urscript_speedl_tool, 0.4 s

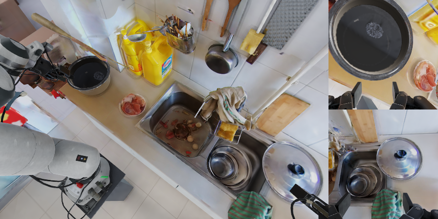R 417 569 2, 28 88 38, 79 2 -62, 88. L -493 749 555, 41 90 17, 91 -40 -9, 56. Camera 958, 0 89 45, 100 0 0

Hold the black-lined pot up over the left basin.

speedl(in_tool([0.000, 0.000, 0.000, 0.00, 0.00, 0.00]), a=5) # right
rq_move(0) # right
speedl(in_tool([0.099, -0.214, -0.034, -0.12, 0.06, -1.00]), a=5) # left
rq_move(112) # left
